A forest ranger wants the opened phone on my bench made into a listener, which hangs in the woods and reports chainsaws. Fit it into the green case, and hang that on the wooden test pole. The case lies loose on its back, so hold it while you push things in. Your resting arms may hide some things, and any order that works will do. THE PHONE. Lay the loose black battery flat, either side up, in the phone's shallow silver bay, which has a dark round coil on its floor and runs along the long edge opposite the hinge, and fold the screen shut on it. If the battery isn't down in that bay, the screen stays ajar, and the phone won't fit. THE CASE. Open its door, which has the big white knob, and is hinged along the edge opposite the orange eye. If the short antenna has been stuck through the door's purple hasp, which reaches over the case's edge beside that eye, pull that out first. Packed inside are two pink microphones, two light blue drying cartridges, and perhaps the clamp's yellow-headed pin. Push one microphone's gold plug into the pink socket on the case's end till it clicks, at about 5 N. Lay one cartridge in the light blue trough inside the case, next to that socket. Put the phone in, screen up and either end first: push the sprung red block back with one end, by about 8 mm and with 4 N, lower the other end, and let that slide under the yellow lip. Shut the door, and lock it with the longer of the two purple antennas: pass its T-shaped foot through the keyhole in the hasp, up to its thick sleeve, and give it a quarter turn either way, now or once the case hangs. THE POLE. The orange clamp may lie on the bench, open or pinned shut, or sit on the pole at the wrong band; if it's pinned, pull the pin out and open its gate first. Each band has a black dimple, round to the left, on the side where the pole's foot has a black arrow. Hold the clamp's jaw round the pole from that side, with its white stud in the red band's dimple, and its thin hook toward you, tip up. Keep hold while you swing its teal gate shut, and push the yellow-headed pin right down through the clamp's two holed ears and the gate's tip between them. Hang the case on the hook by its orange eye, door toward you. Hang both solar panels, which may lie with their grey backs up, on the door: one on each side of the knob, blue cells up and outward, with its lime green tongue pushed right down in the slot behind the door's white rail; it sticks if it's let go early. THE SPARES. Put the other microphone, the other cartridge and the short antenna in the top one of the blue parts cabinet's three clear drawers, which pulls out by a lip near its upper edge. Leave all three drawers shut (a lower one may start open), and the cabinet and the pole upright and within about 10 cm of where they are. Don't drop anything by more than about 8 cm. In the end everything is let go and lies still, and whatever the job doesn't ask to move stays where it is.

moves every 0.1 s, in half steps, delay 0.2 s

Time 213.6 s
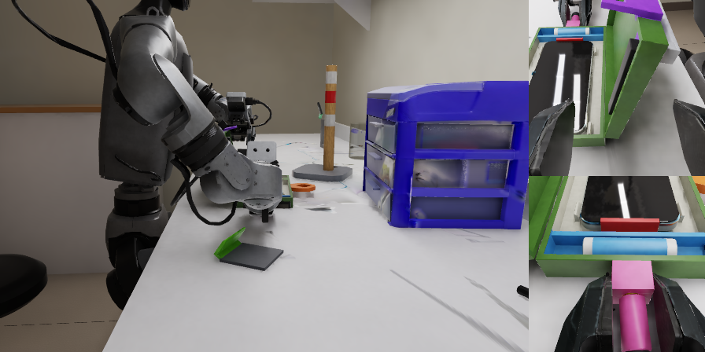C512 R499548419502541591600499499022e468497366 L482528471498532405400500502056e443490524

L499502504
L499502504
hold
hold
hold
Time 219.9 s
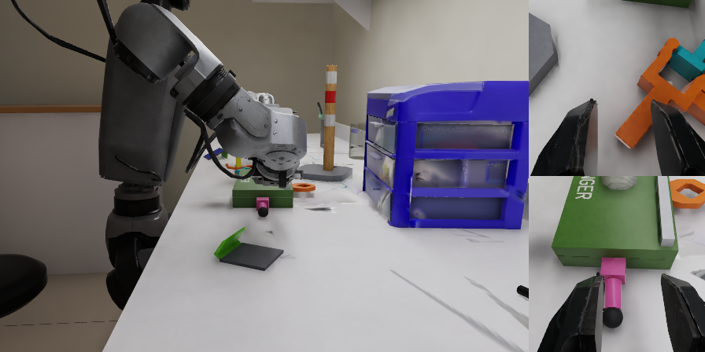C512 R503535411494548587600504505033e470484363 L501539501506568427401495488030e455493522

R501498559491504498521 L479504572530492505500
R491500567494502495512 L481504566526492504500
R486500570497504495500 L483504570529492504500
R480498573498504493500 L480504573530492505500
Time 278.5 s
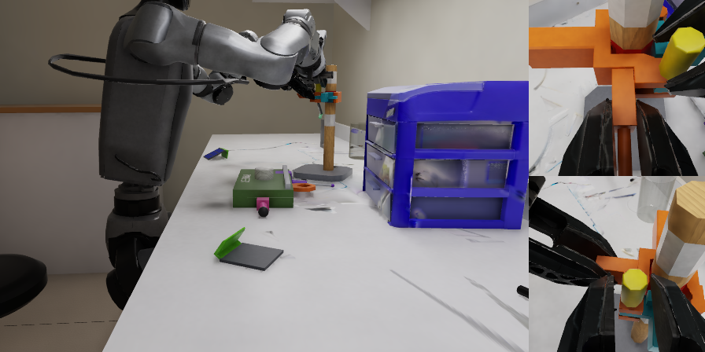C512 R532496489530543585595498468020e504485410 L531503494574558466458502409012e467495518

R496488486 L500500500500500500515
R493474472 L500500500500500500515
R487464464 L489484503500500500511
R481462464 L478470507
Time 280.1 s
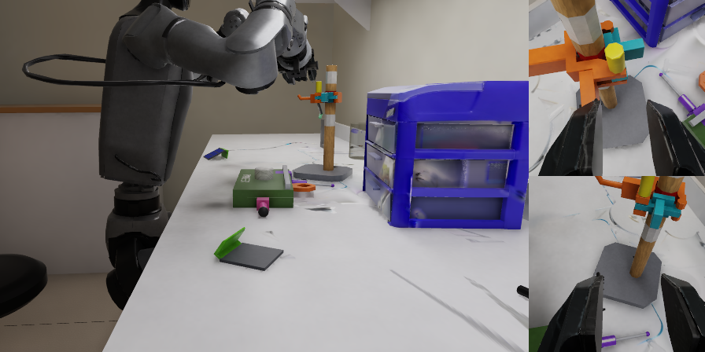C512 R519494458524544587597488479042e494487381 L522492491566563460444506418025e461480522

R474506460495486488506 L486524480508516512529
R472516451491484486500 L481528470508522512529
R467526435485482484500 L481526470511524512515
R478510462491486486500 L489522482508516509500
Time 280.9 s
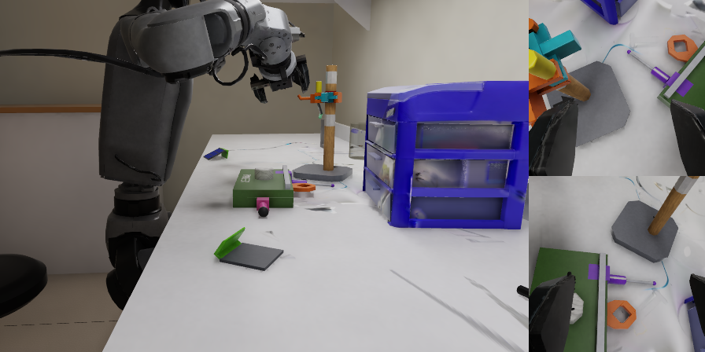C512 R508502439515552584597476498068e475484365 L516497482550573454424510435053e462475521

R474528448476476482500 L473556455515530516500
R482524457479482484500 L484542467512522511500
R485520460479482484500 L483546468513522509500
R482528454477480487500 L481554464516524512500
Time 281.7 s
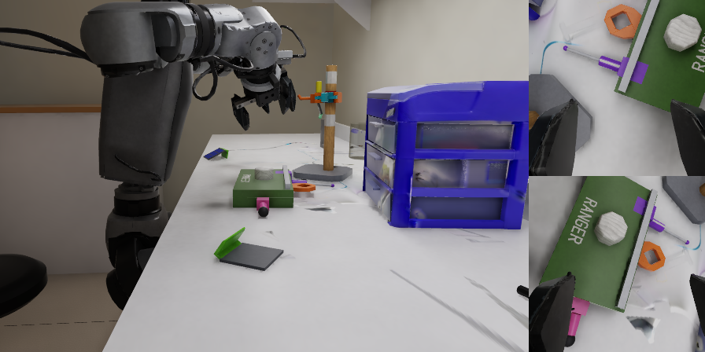C512 R499512423505570571589464529068e460483361 L508511469525585454407508465053e472476517

R486528455477486493500 L478558459515522510500
R486530455477484493500e480490498 L475562453513522512500
R485530454475484491500e479486497 L476560449515524510500
R486530453475484491500 L477556450516520509500
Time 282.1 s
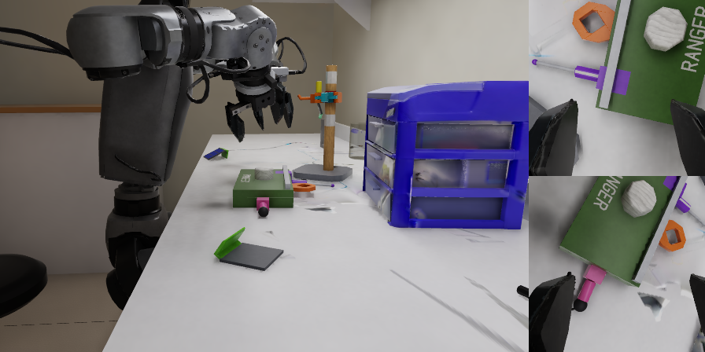C512 R496517415503580560582464544068e456484360 L504521459513590459402506483053e480478511

R487526454477486493500 L481554449516518509500
R487528454477486493500 L481552446516518509500e544508432
R488522465483490498500 L490538467512510505500e527496455
R486526455479488497500e484480499 L494522486507504504500
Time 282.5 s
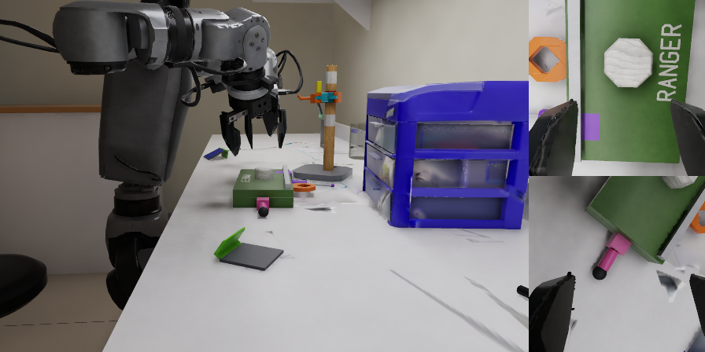C512 R495521408503587550575465556068e453482360 L500529450503593464400503497053e487481503

R481534440471484493500e479478500 L496512499
R480538426465478491500 L497506497
R487534424464476486500 L498504496
R484536419461476489500 L498502496e501484499
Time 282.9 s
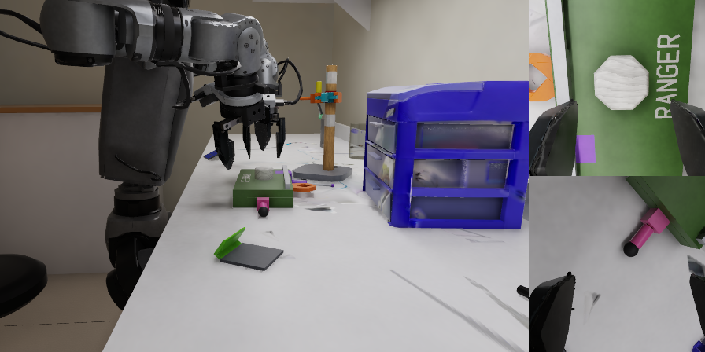C512 R492525400503593537568471567068e450481360 L499532447501595468400502501053e490480498

R481538416463478491500 Le500480500
R484526443474486496500e483484501
R484524446477486498500e485482502 L499504501
R485522444477486496500
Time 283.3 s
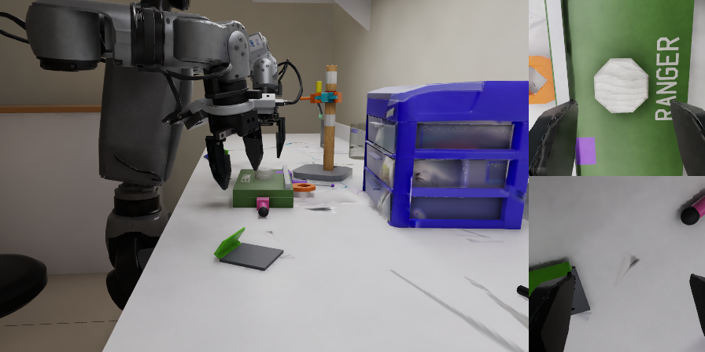C512 R491531387508598517556481581068e446482361 L499532447501595468400501501053e490479498

R487524443478488494500
R486518461484494499500
R485514468487494502500 Le499484501
R485514468489494503500 Le499482501
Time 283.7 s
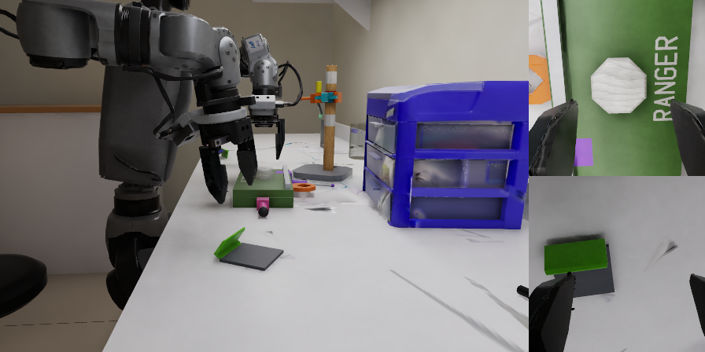C512 R490533379512599505548489587068e443481361 L499532447500595468400501501053e490478498

R485514468487496502500
R486514471490496502500
R486512477493498502500
R486512477492498503500
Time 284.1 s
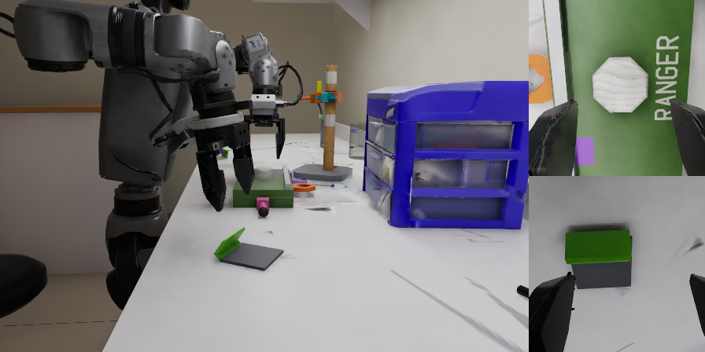C512 R489535374514599499544495590068e442482361 L499532447501595468400501501053e490477498

R486512480492498503500
R487512478492498503500
R486510482495500503500
R487508488
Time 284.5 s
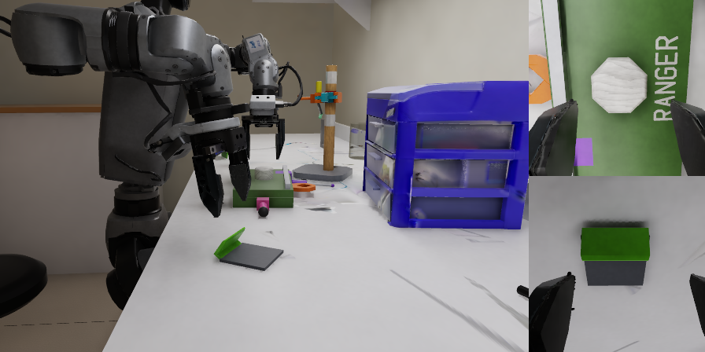C512 R489536371516599494540499592068e441483362 L499532447500595468400501501053e490477498

R488506492
R488506495
R488506495
R488506495
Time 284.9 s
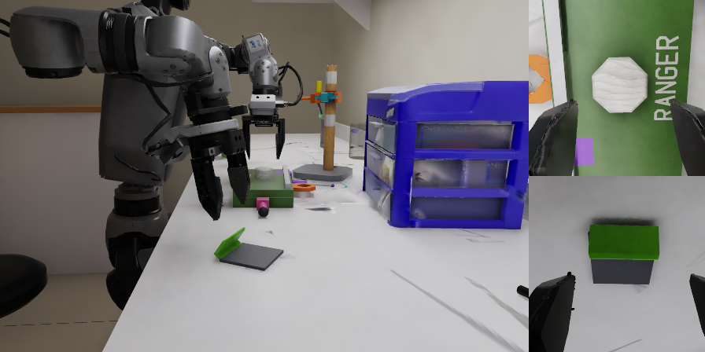C512 R489537370516598493540500592068e440484362 L499532447501595468400501501053e490476498

R490504496
R493504499
R494502500
hold
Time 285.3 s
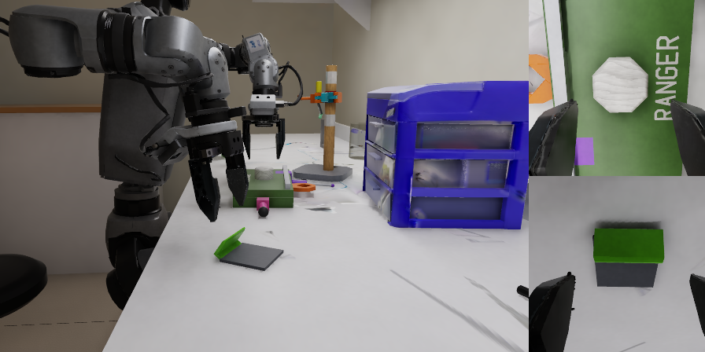C512 R488537369515599493540501591068e440483362 L499532447501595468400501501053e490476498

hold
hold
hold
R503518500 L500514497
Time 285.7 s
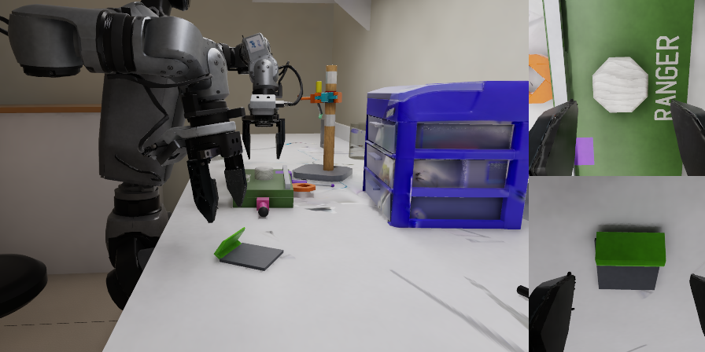C512 R487537369514599493541501591068e440484362 L499532447501595468400501501053e490477498

R504534501 L500528494
R504540496 L501532493
R500534494 L504528493
R500528494 L502522494
R501524496 L500520494
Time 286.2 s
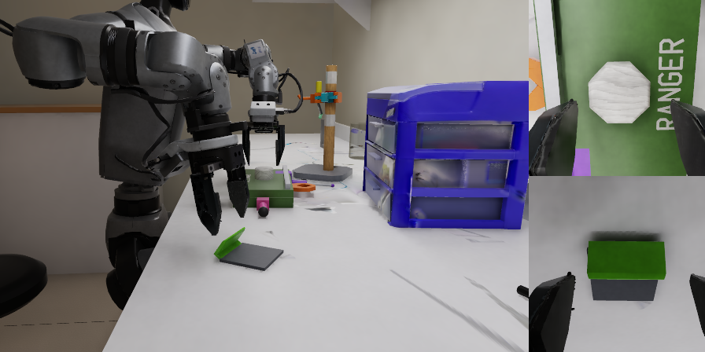C512 R488542370514599494541500591068e441487362 L499536446500595468400500501053e490479497

R503522497 L500518494
R500516497 L500514494
R500514497 L500512497
R503516497 L498512496
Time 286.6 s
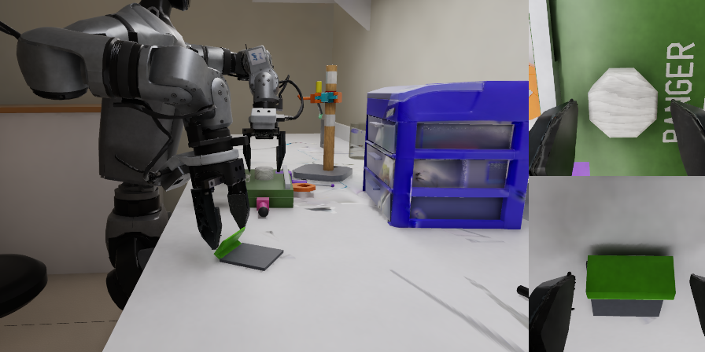C512 R488546369514599493541500591068e441489363 L499539445501595468400501500053e491481496

R504516498 L498512496
R501510499 L498510496
R500504497 L497506497
L497504497
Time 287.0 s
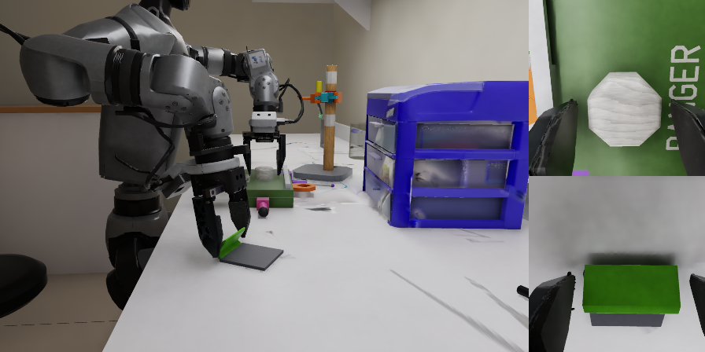C512 R488549369514599493541500591068e441491363 L499541445501595468400501500053e491482496

L497504497
R501500499500498500460 L497504497499500501460
R501500499500498500460 L497502497499500501460
R501500499500500500460 L499502499499500501461
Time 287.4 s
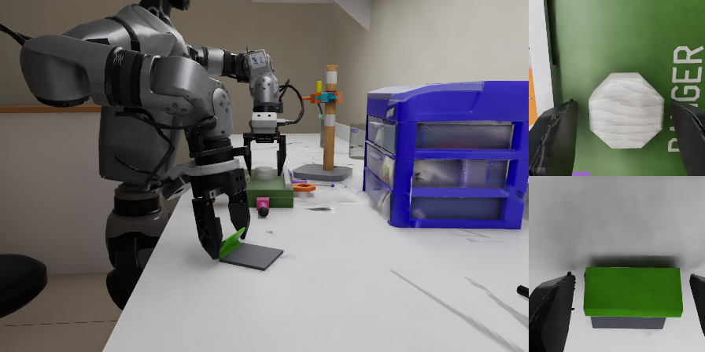C512 R488549369514599493541501591061e442491363 L500541445501595468400501500046e491482496

R503500500500500500460 L499500499500500500463
R503498500500500500460 L499500499500500500463
R500500500500500500460 L499500499500500500463
hold
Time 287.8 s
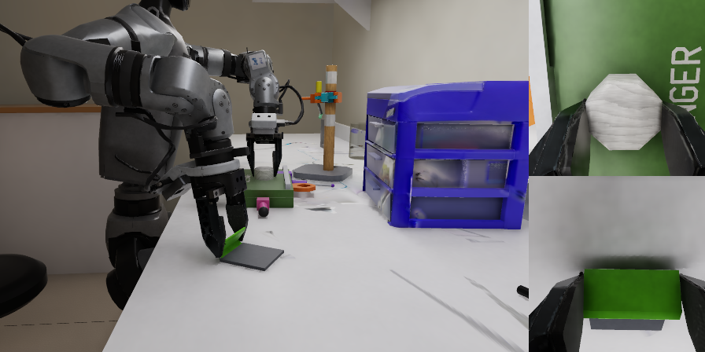C512 R488549369514599494541500591054e442491363 L499541445501595468400501500038e491482496

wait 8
R500482500 L500480500
R500464500 L501460501
R501452501 L501444501
R504448501 L503434497
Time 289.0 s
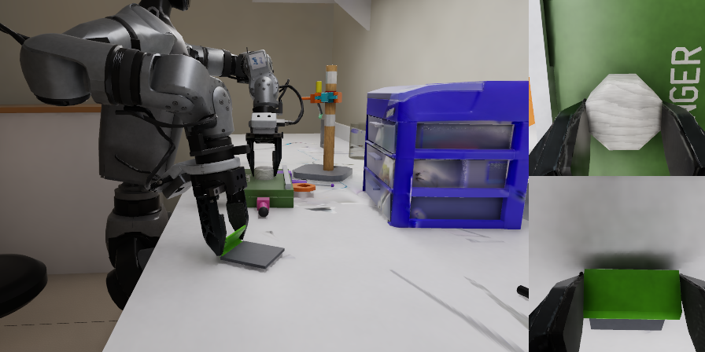C512 R488548369514599494541500591054e442490363 L499540445501595469400500500038e491482496

R516460525514508499490 L511444499492506485490
R527470545527518503490 L520456507486510471490
R532478558536524505490 L528464511482514460490
R527482559539528508490 L534464507480516453490
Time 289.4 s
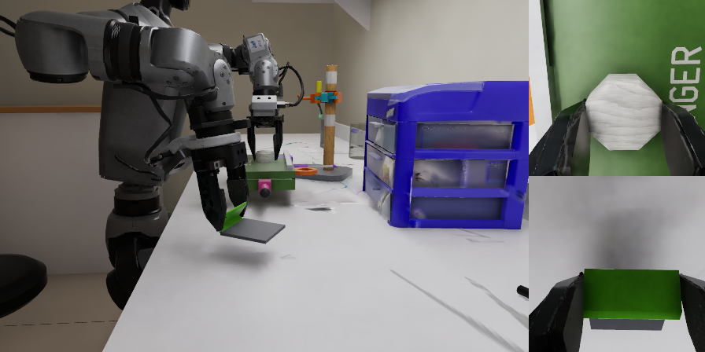C512 R491539372514599499544495590054e443484362 L500532447505594467400505501038e489477499

R526482558540528509490 L530464503480516453490
R529480555539528511490 L527464503480516453490
R530478554539526513490 L524466506480516453490
R530478554539526513490 L522468506482518451490
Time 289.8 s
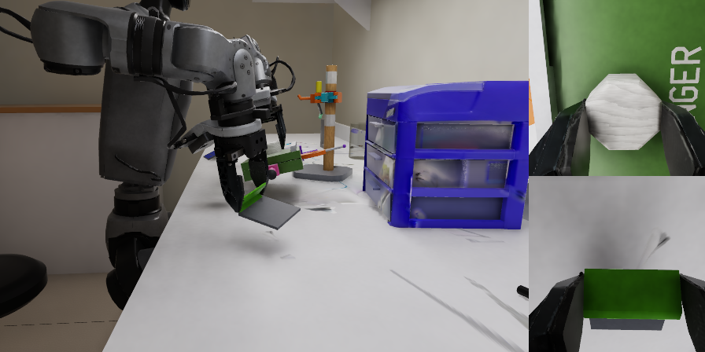C512 R495536381511598517555480581054e448483361 L504528449522588458404527505038e484476507

R530478551539526516490 L517468505480518450490
R528476549539526516490 L514468502481520449490
R530474548538526518490 L510468504481520449490
R528472547537526519490 L506468502481520449490
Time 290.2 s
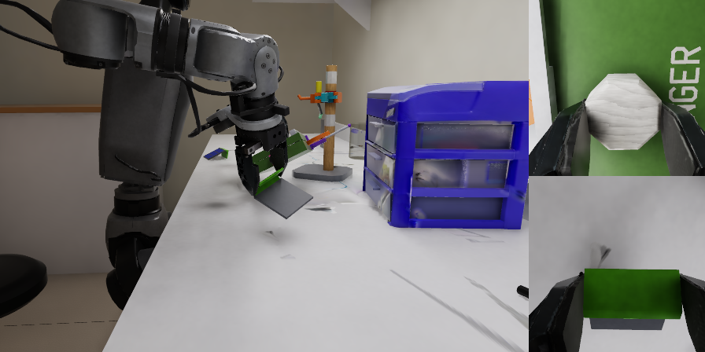C512 R501532391508592537568467565054e454481360 L507526453539576448414550507038e475477515

R530470545537524522490e534490504 L502470504483520450490
R528472541537522522490 L497470503483520450490
R526470540537522525490 L492472503481520449490
R525470538536522526490 L489474506481518449490
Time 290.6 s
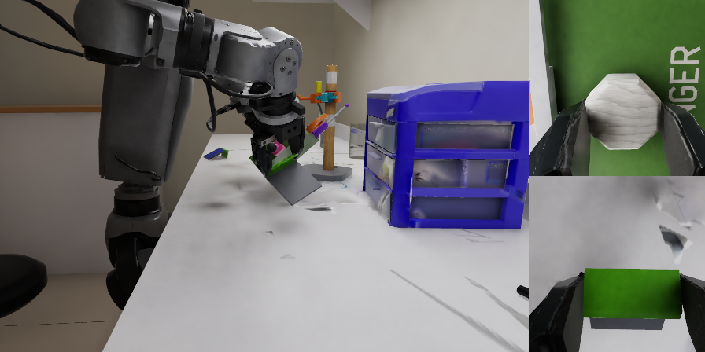C512 R507526401505581558581462546054e461481361 L508523456553556436432573507038e463479521

R525468538534520528490 L482478511484518448490
R525468535534520528490 L477478511483518450490
R525466535534518528490 L471482514484518451490
R523464534534518528490 L467486516483518453490
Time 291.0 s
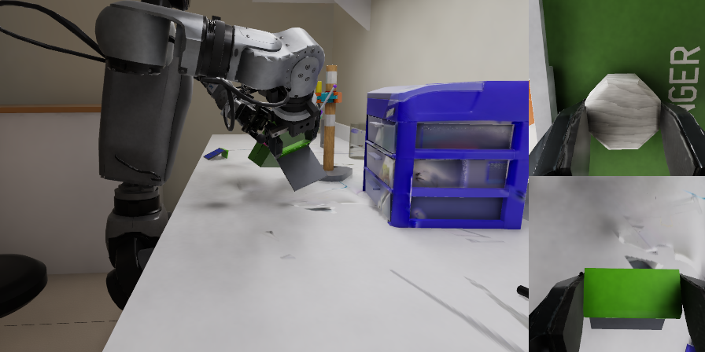C512 R512520408501567574590467528054e466484362 L507522459561533428456589504038e456479523

R523462534533516529490 L460490524483516453490
R522460533533514529490 L456492528483514453490
R520458531534512531490 L450498538484512451490
R519460530533512532490 L446500543484512451490
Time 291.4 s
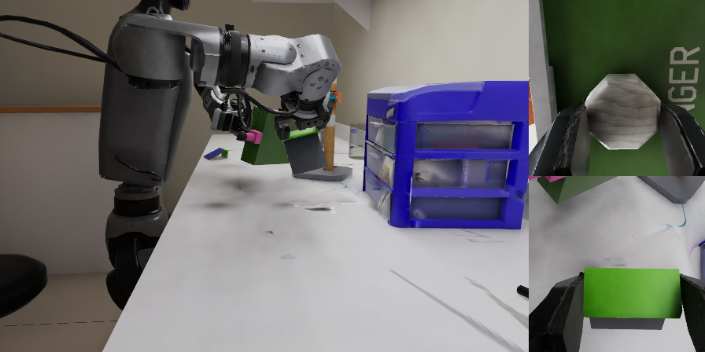C512 R515515415498551586597480514054e470487364 L501522464561510421481598498038e453481524

R516462527529510528490 L448504555489508458490
R513464525524508524490 L456506565491504465490
R513466522522506520490 L463508569493500469490
R511466521522504520490 L483506573498496482490
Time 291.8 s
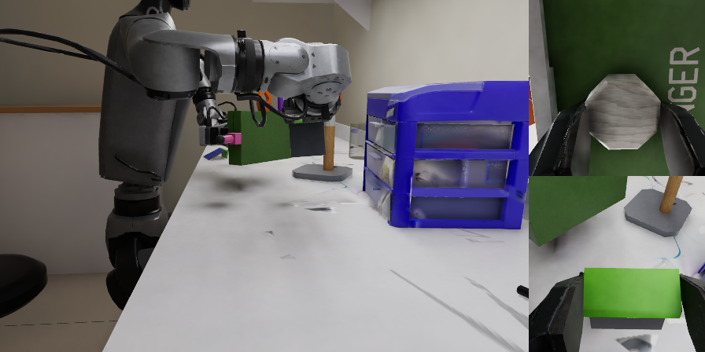C512 R517510419496536593600494506054e473490365 L494523471558492419503600492038e451484524

R511468521522504520490 L502500579501492493490e486500501
R510468519521504519490 L516498584501490499490e486496501
R508474515515504510490e507492501 L516492560500492497490
R506474514515504510490e507492501 L531484552503492500490
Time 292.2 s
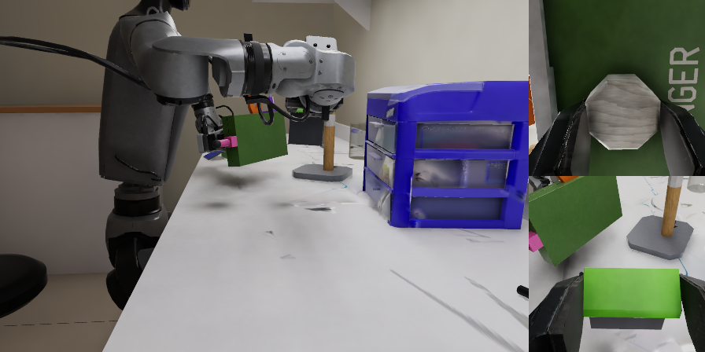C512 R519505424495522597600509504054e475491366 L492526486560487421510599492038e450486524

R507470517518504513490 L543482554503490505490
R505466521521502516490 L553482566505484510490
R504472517516502512490 L541486556505486507490
R504474514513500509490 L535486545503488508490
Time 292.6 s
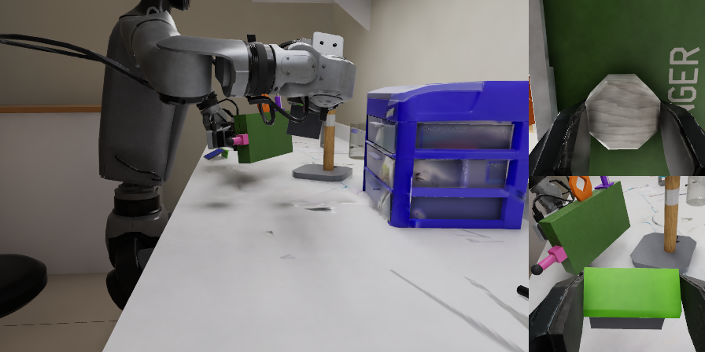C512 R520502426496514599599517502054e476491367 L497525493562490422509599494038e451485524

R504474514512500508490 L535484539503488505490
R502476513512500508490 L537480536502488504490
R502480510510502506490 L533482532503490503490
R502480510509500502490 L527482527501492501490
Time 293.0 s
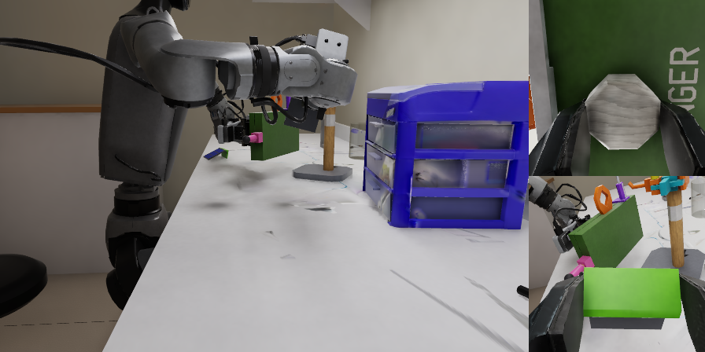C512 R520499428496506600597525502054e477492368 L504524500567497426502600498038e452485524

R502482507507500501490 L524482524501492499490
R503482505507500501490 L521482521501492499490e494502500
R503482505507500501490 L521480521500492497490e494504500
R503482505507500501490 L521478521501494496490
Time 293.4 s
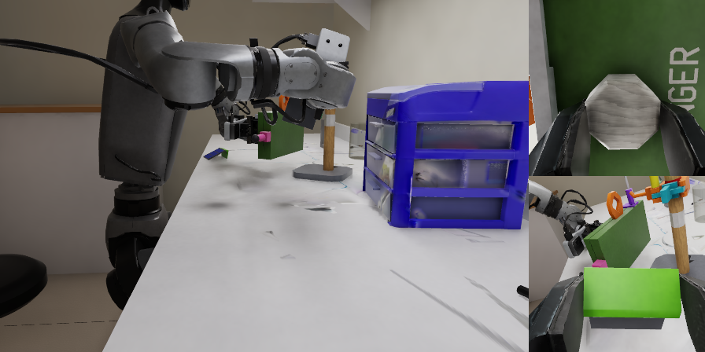C512 R520498429496502600596528503054e477492368 L507524502568500427499600499038e453485524

R503482505 L524476518502496494490
R503482505 L517480517501496496490
R503484505 L511482512501496496490
R503484503 L508482509500496494490
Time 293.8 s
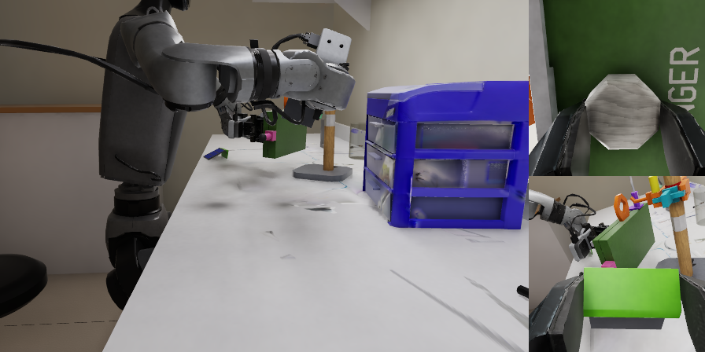C512 R520498430497500600595531503054e477493368 L510523504570502428497600500038e453486524

R503486503 L508482509501496493490
R503486503 L508480512500496492490
R503486503 L508480512500496492490
R501490501 L506484508500496494490
